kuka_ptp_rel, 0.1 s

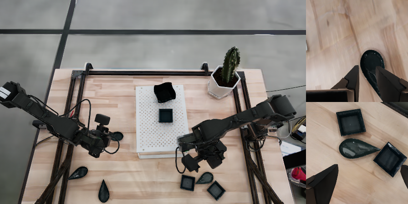R joints 16 98 72 -64 -29 -104, -165 -189 127, -47 -13 -88, -48 87 12, 72. L joints -27 64 32 -38 -28 1, -31 224 96, 27 -52 -81, -86 25 -45, 17. Camera -305 24 1040, 43 0 -90, 1 -100 0

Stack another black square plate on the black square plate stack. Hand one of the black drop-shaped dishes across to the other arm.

R: PTP_REL {A1 0.83, A2 0.99, A3 0.19, A4 -0.17, A5 -0.05, A6 -0.65}
R: GRIP(73.0)
L: PTP_REL {A1 -0.65, A2 0.33, A3 -0.21, A4 -0.14, A5 -0.46, A6 -0.93}
L: GRIP(15.6)
